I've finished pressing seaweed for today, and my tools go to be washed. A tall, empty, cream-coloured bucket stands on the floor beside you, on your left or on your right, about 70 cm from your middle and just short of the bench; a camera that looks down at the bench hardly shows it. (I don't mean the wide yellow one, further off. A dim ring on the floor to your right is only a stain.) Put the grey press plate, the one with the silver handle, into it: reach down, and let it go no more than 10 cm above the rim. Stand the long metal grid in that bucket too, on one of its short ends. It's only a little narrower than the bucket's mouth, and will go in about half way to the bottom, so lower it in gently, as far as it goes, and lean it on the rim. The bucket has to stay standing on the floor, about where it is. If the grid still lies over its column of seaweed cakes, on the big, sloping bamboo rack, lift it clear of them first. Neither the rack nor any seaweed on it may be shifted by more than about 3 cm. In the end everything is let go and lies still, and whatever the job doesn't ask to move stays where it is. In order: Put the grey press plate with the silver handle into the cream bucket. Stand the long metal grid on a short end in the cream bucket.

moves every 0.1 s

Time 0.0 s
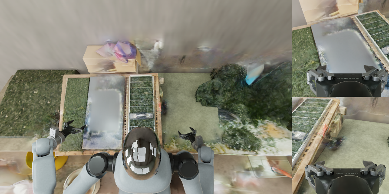C558 R572785354477555580596500527102e566749206 L371749357529559576593503462102e375719215

L510504504500504501500
L521508508501507503500
L537514514501512504491e485480509
L546517517501515505491e478475515
L555521518499517506487
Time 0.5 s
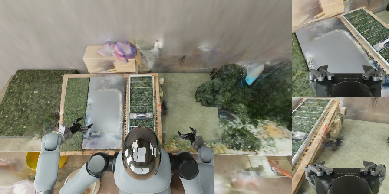C558 R572785354477555580596500527102e566749206 L386755363538560571584510447093e368712221

L558521520499518506492
L563519520499519506488
L561519519499517507491
L562518518499517507487e468482554
L563517517499518507492e470481563
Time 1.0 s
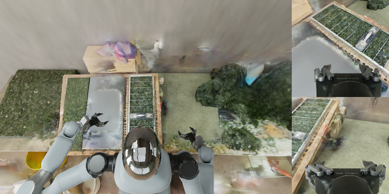C558 R572785354477555580596500527102e566749206 L416765374550566556562519424076e353706245

L563519515499518507488
L562519514499517508492
L562519513499518508490
L561518513500518508494
L558519513500517509500
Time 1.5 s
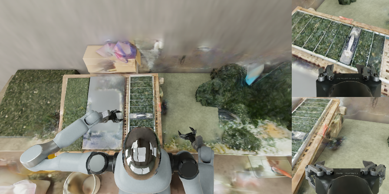C558 R572785354477555580596500527102e566749206 L449774380555574539532525409063e347699286

L559519511500517510500
L556517510501516509500
L552516509501514509500
L539513508501510507500
L530509506501508505500e525485543
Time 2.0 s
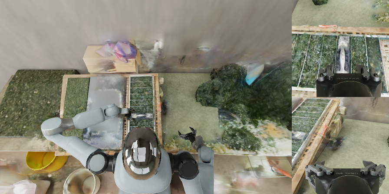C558 R572785354477555580596500527102e566749206 L475781384552581527504529405063e358694321

L513506504500503503500e514487522
L503500503
L498500502
hold
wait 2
L504507503500501500494
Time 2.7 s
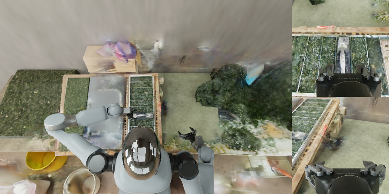C558 R572785354477555580596500527102e566749206 L477782384551582527502530405063e361692326

L508514505500501500494
L512521507500501501487
L513524508500501501490e518497523
L512522507500501500494e517494521
L508518507
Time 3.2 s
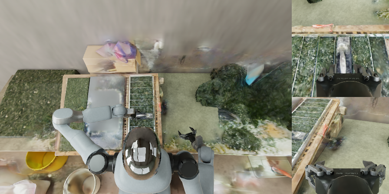C558 R572785354477555580596500527102e566749206 L483792388551582526500530405049e369691335

L508515506
L509516504
L505510502500500500460e510496510
L502503501500500500460e506493505
L500499501500501500462
